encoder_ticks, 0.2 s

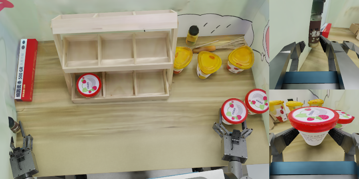R joints 62 -69 -116 -111 -66 48 87, 322 -385 69, 87 -28 -40, -31 -95 0, 81. L joints 116 106 66 85 -149 -22 -22, 387 472 50, 93 27 -25, 27 -96 0, 41. Camera 59 40 1277, 32 -5 -95, -14 -99 0
2754,1260,726,786,1298,2591,3038,81,3364,3253,2800,3015,348,1801,1793,41

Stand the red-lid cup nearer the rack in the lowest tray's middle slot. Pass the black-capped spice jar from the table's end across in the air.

2754,1260,726,786,1299,2591,3038,76,3364,3253,2800,3015,348,1801,1793,35
